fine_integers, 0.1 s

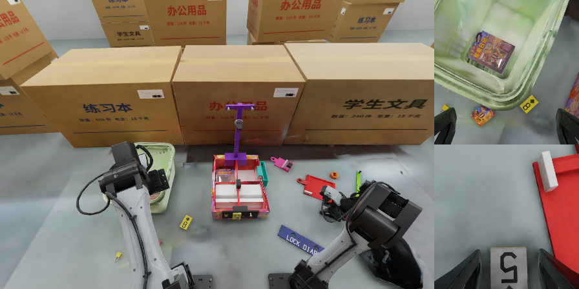R 273 -403 16, 29 41 -86, 81 -58 0, 56. L 247 311 274, 43 17 -89, 38 -92 1, 94. Camera -71 69 822, 68 1 -73, -1 -100 -2
27313,-40269,1638,-25105,-12896,-6772,5627,24703,31077,27406,-29185,-5814,-7086,9416

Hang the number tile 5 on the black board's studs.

27461,-39999,1430,-25084,-12864,-6776,5552,24692,31071,27399,-29188,-5815,-7078,9467
